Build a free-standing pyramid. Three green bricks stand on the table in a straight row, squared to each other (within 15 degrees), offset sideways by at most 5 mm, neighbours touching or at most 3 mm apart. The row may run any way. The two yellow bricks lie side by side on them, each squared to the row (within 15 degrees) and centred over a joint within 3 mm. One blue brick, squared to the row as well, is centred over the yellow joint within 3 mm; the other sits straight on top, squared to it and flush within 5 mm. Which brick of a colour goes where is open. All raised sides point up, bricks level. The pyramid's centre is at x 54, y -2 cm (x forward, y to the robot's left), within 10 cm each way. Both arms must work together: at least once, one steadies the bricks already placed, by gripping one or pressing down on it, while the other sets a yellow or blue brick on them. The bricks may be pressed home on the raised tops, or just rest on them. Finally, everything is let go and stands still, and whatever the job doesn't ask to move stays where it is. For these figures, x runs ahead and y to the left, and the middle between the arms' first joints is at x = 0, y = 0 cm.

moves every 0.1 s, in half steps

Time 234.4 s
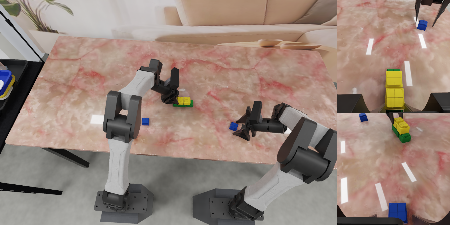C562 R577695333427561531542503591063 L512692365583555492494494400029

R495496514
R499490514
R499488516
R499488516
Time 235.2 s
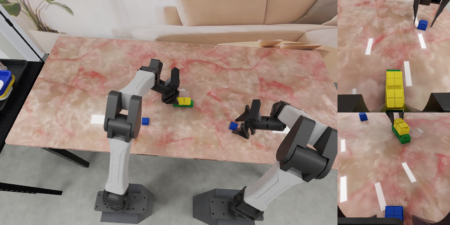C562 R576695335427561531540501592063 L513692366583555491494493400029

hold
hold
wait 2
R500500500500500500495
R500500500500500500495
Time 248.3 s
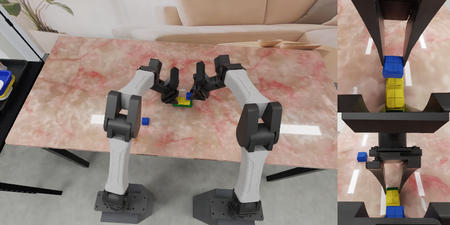C562 R524679365422562508509500600029 L512692366583555491494493400029

R484508495498496500500
R484510497
R490508496
R494502498
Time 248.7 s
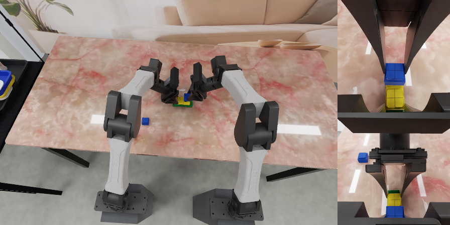C562 R522680365422562506508500600029 L512692366583555491494493400029

hold
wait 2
R492502500500496500500 L500502500
R484504501 L500504500
R478506499500494500500 L500504500
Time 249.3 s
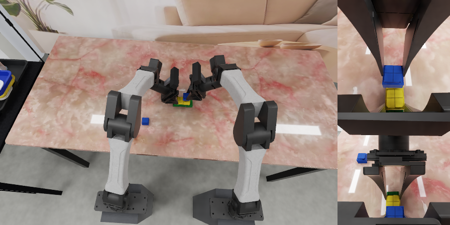C562 R520681366422562505507500600029 L512692366583555491494493400029

R476506495498492500500
R484506497 L500504500
R494504496
R500506496
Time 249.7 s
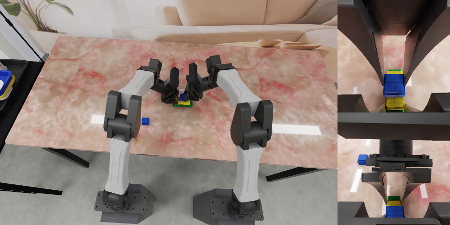C562 R517682365422562503505501600029 L512692366583555491494493400029

R502506498
R502508496498498500500
R502510496
R500508498
R502504498
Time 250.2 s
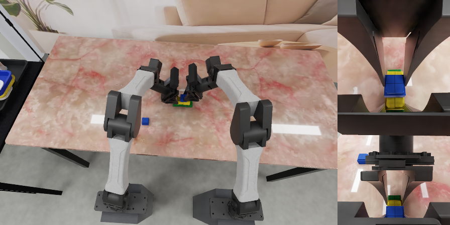C562 R517683365422562503505502600029 L512692366583555492494493400029

R502502498
R502504498
R500502498
R500504496
R502504496
R502502496
R502502496
R500502498
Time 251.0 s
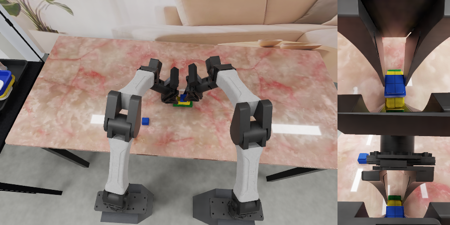C562 R517683365422562502504501600029 L512692366583555492494493400029

hold
hold
R502502498498502500534
R500502498498502500534
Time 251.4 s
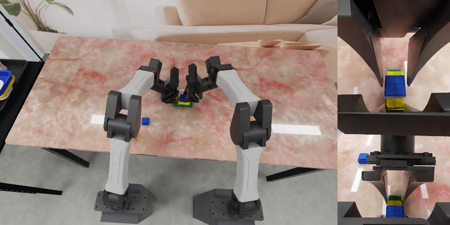C562 R517683365422562502504501600050 L512692366583555492494493400029

R502502498498502500523
hold
hold
hold
hold
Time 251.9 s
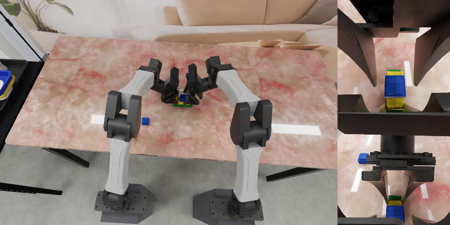C562 R517683365422562502504501600063 L512692366583555492494493400029

hold
R502470500506500500500 L500502498500498502533
R504438502514500501500 L500502498500498502533
R504424502518500501500 L500502496498500502522
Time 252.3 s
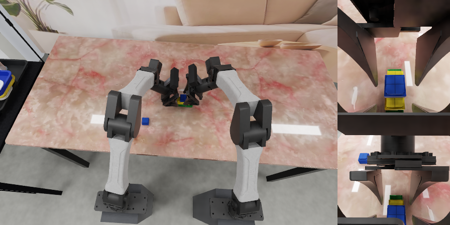C562 R517683365422562502504502600063 L512693366583555492494494400062

R528408497520506503500
R550396492520510503500 L500496500
R550408496518510501500 L500496502
R564432495514514501500 L498466502508498500500
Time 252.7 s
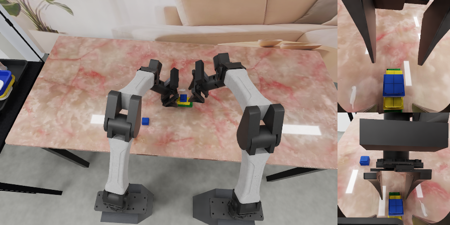C562 R523674364422561509509497600063 L512693366583556491494493400061

R569458485508516500500 L496434504514498497500
R571470481504516500500 L496414502518498497500
R579470484506518500500 L474402493520498497500
R583466486508518500500 L451406480520496497500
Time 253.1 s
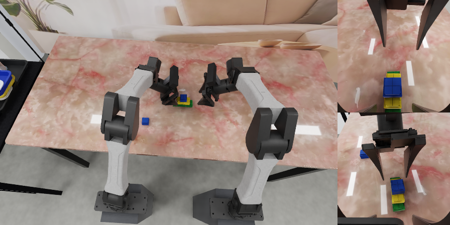C562 R535676361423562514519501598063 L510686365583556494495497400061

R575462486510518500500 L441424475518494499500
R572464489510516500500 L431452469514496499500
R569466487510516500500 L428470463512500501500
R571468487510516500500 L426480459512502503500
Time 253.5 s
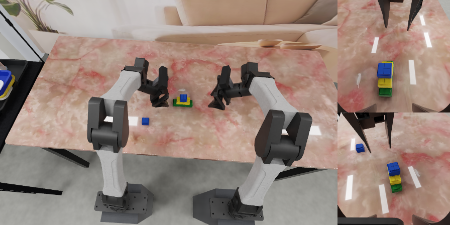C562 R548677358425562521530504595063 L499682359582557498499498400061

R566468489512514499500 L426480461516502501500
R556466493514512499500 L426476463518500501500
R546464494514510499500 L428476463518500501500
R526462497514504499500 L428476463518500501500
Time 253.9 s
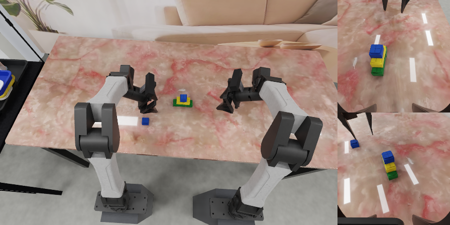C562 R557678356427563527538505592063 L486683352582558501502499400061

R512460499514500499500 L426480461518500501500
R502458502516498497500 L428482463520498501500
R500458502516498497500 L432484465518498501500
R500460502514498497500 L442486467516498501500
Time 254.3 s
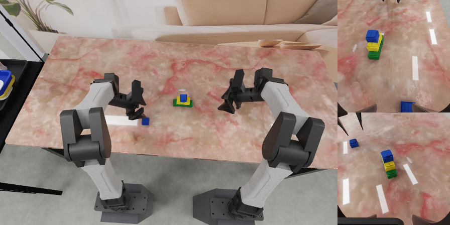C562 R558678356427562528539505592063 L475684347581558505506502400061

R500460504514498497500 L453486472516500501500
R500468504512498499500 L461486476514500499500
R500480504508498500500 L469484481514500499500
R502492502 L483490489512502499500
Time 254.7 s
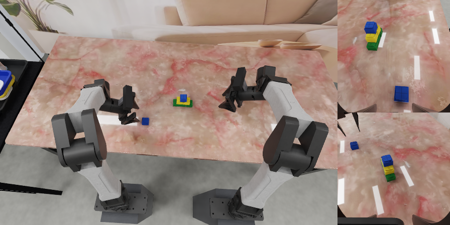C562 R558673356427561531538499592063 L466686342581558509508504400061

L496492490508504500500
L504496492506506498500
L504500492504504498500
L504506492502504498500
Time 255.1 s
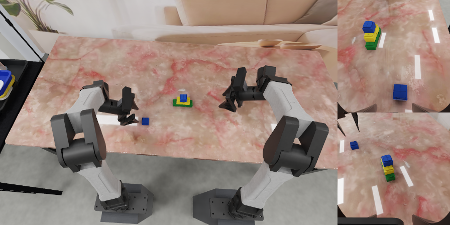C562 R558673356427561531538499593063 L466687342581558508507505400061

L506510490500504496500
L504512490
L504510490
L504504492
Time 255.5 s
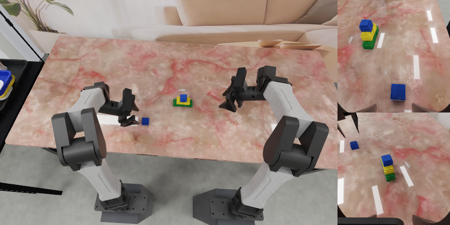C562 R558673356427561531538499592063 L466688341581558507505504400061

L504500496
L502500496
L502500496
L502500496
L502498498
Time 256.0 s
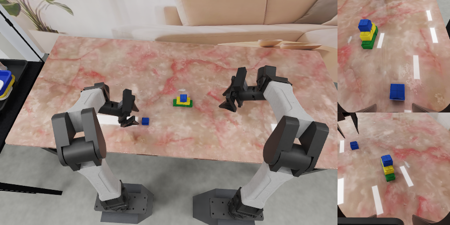C562 R558673356427561531538499592063 L466689340581558507505504400061

L502496498
L502496500
hold
hold
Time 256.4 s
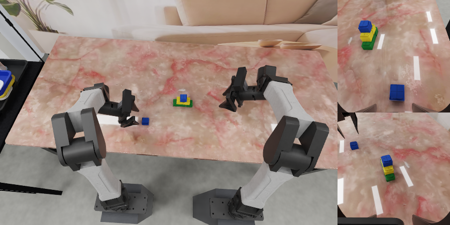C562 R558672357427561531538498592063 L466689340582557507505505400061

hold
L514508503496504500500
L526516509494510500500
L524516509494508500500
L525516511496510500500
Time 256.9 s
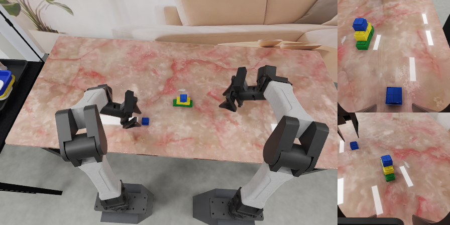C562 R558672357427561531538498592063 L469692339583556502503500400061

L519510513498508500500
L519512515498508500500
L519512513500508500500
L515504515502506502500
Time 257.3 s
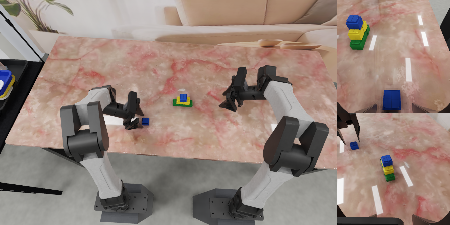C562 R558672357427561531538498592063 L471695339583556498500496400061

L513502515502504502500
L511504516502504502500
L511508514500504502500
L511510512498504500500
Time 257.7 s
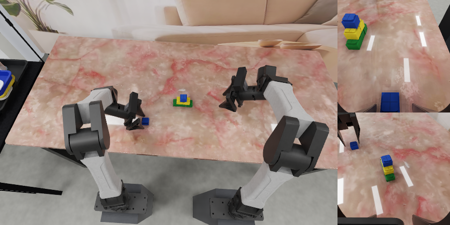C562 R558672357427561531538498592063 L472697338583555495499494400061

L511506514
L509502516
L507496518504504502500
L507494518506504502500
L505494520506502502500
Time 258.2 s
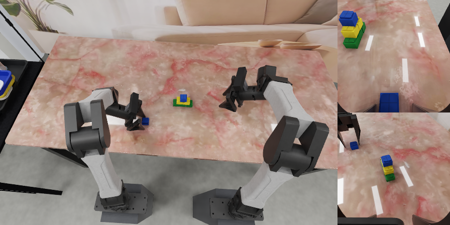C562 R558672357427561531538498592063 L473698338583555494498493400061

L505494518
L505496514
L502498510
L500500504
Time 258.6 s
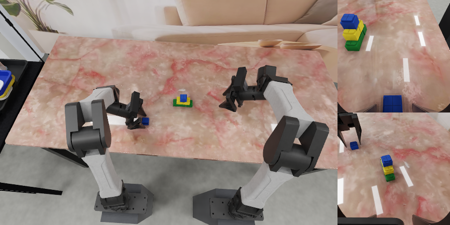C562 R558672357427561531538498592063 L473697339583555494497494400061

hold
hold
hold
L500500500500500500495
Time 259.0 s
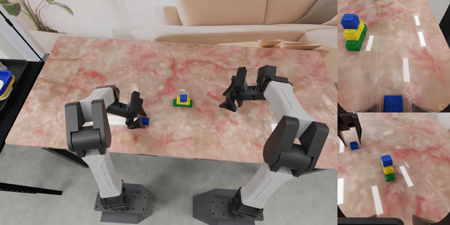C562 R558672357427561531538498592063 L473697339583555494497494400060

L500500500500500500495
L500500500500500500490
L500500500500500500490
L500500500500500500490
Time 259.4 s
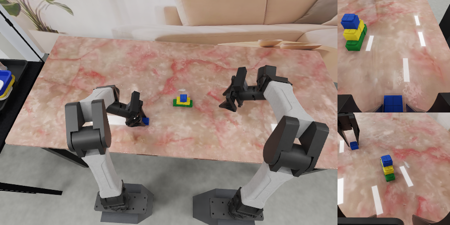C562 R558672357427561531538498592063 L473697339583555494497494400040

L500500502500500500490
L500500500500500500490
L500500500500500500490
L500502498500500502490
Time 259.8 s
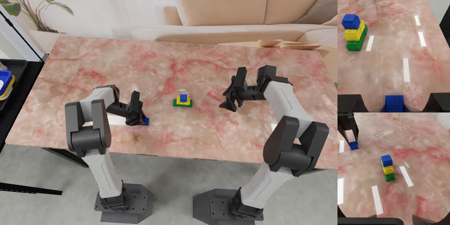C562 R558672357427561531538498592063 L473697340583555495497494400030

L500502498500500502490
L500502498498500502490
L500502498500502502495
L498502498500502502495
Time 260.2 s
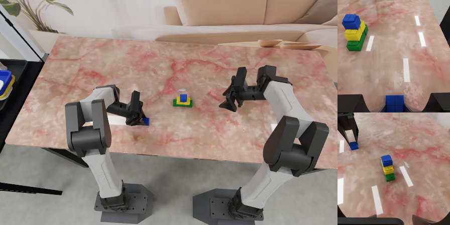C562 R558672357427561531538498592063 L473697340583555495498494400028

L498464498510500504495
L498426500520496505505
L515396513522494507500
L531382525520492505500
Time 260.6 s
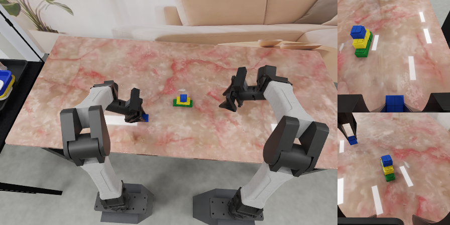C562 R558672357427561531538498592063 L475687341582558500498503400029

L550412538508494502500
L556440549
L552456550
L554468548492494498500
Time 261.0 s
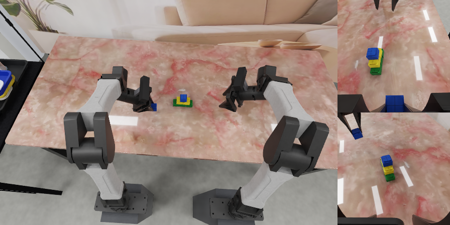C562 R558672357427561531538498592063 L484677350582558503498508400029

L554480550488494499500
L552484550488494499500
L556482549490494498500
L560482549492492496500
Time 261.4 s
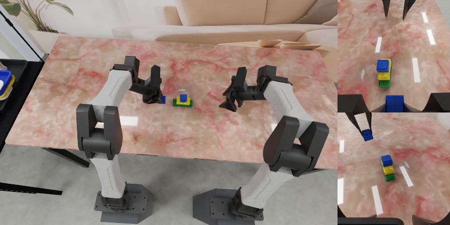C562 R558672357427561531538498592063 L494674358582557502499505400029

L558482547492492496500
L560492535488494497500
L555500529486494497500
L549506522486494499500
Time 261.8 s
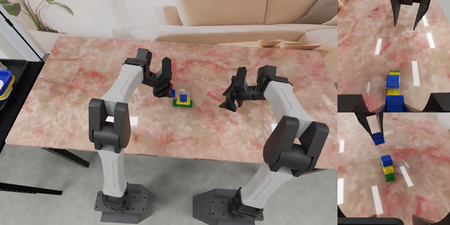C562 R558672357427561531538498592063 L505673364583556500500501400029

L541506518488494499500
L527502515492496498500
L520504509494498500500
L516506507
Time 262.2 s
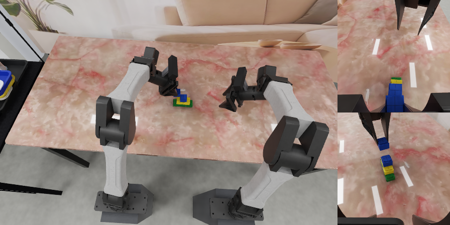C562 R558672357427561531538498592063 L510674366583555499501497400029

L516508503496502500500
L516508503
L516508503
L516506501498502500500
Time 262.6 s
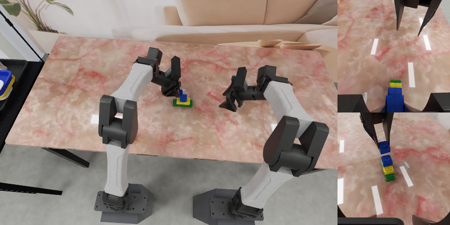C562 R558672357427561531538498592063 L513675366583555497499496400029

L514506501
L510506504
L504504504
L500502506
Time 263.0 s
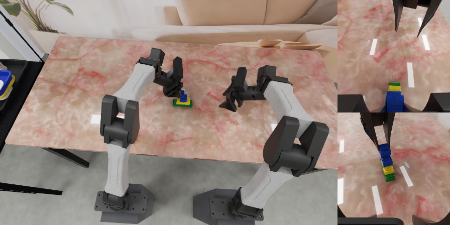C562 R558672357427561531538498592063 L515676366583555496498495400029

L498500506
L498500506
L498500506
L498500504
hold
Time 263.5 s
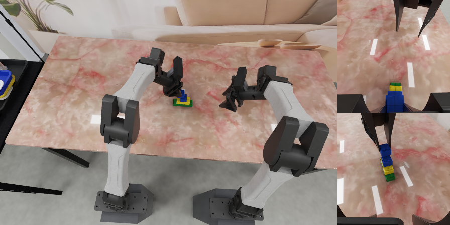C562 R558672357427561531538498592063 L515676366583555496499496400029

hold
hold
L506504500500504500500
L514506499
L520506495500506500500
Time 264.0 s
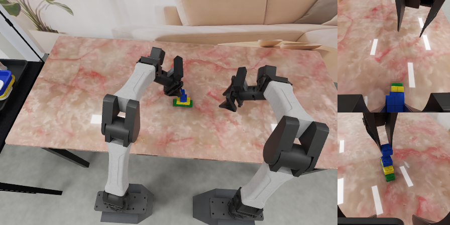C562 R558672357427561531538498592063 L515677367583555496498496400029

L524506491500508500500
L520504493500506500500
L512504493
L504506494
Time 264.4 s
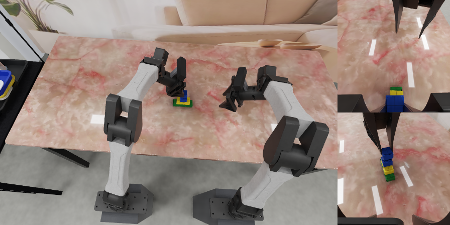C562 R558672357427561531538498592063 L518677367583555495496496400029

L502508494
L502510494
L502512494496502500500
L502512494
L502512494
L502504494
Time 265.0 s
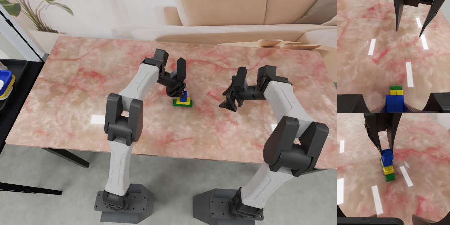C562 R558672357427561531538498592063 L518679367583556494496495400029

L502500494
L502498494
L502500494
L502498494
L502498496
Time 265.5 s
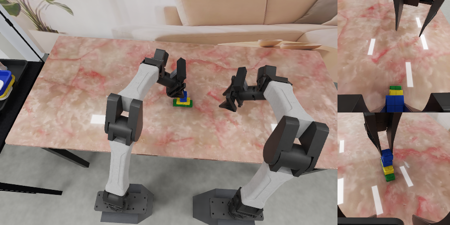C562 R558672357427561531538498592063 L518679366583556494496494400029

L502498496500502500533
L502498498502502500533
L502498500502502500522
hold
